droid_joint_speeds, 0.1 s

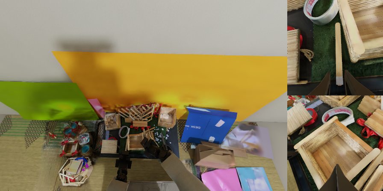R joints 3 -6 32 56 9 8 19, 403 71 84, 49 68 -55, 81 -59 -1, 0. L joints -16 4 -12 -54 -1 -15 -12, 350 189 17, 81 2 -59, -8 -99 -15, 20. Torso joints -512. Base. Camera 163 59 1083, 54 0 -84, 1 -100 0

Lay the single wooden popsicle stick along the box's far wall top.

[0.00, 0.00, 0.00, 0.00, 0.00, 0.00, 0.00, 1.00, 0.04, 0.00, 0.00, 0.03, 0.00, 0.00, 0.00, 0.77, 0.000, 0.000, 0.000, 0.00]
